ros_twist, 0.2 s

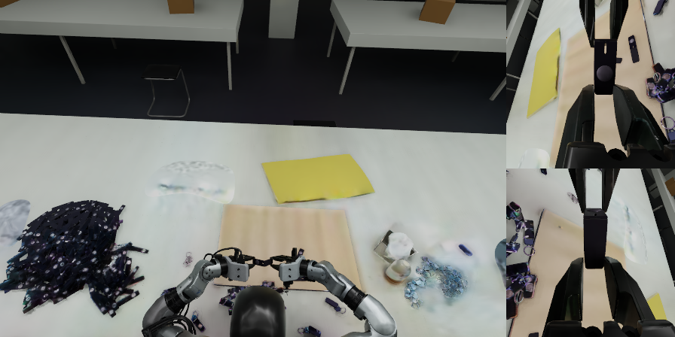R 297 -33 202, 31 84 -45, 78 5 63, 17. L 289 38 207, 41 -79 -45, -77 -4 -64, 17. Camera -101 22 1073, 68 4 -73, 8 -100 2

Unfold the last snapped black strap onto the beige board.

right_twist: {linear: {x: -0.014, y: -0.007, z: 0.019}, angular: {x: 0.00, y: 0.00, z: 0.00}}
right_gripper: {position: 0.013}
left_twist: {linear: {x: 0.008, y: 0.001, z: -0.014}, angular: {x: -0.01, y: 0.00, z: 0.00}}
left_gripper: {position: 0.000}
